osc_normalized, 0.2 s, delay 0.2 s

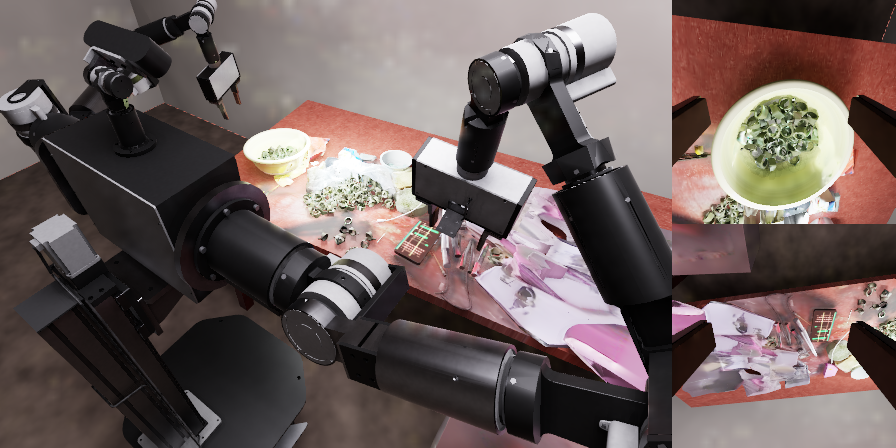R 187 -534 434, 31 3 -95, 3 100 4, 74. L 513 362 230, 20 3 -98, 96 19 21, 74. Camera -273 -624 872, 58 41 -70, 58 -82 0

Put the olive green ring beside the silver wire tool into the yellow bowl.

[0.000, 0.000, 0.000, 0.000, 0.000, 0.000, -1.00, -0.179, 0.185, 0.162, 0.000, 0.000, 0.000, -0.99]
